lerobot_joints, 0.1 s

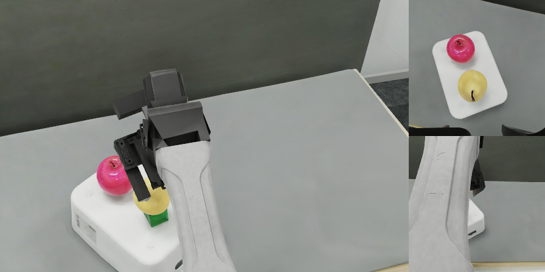R joints -23 74 93 -79 -7 -14, 229 -86 265, 51 -9 -86, -13 -99 3, 74. Camera -241 175 961, 56 -40 -73, -59 -81 0
{"j1.pos": -22.9, "j2.pos": 73.8, "j3.pos": 93.3, "j4.pos": -78.9, "j5.pos": -6.8, "j6.pos": -14.2, "grip.pos": 100}

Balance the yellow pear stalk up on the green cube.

{"j1.pos": -25.0, "j2.pos": 72.2, "j3.pos": 93.2, "j4.pos": -84.2, "j5.pos": -8.7, "j6.pos": -17.1, "grip.pos": 100}
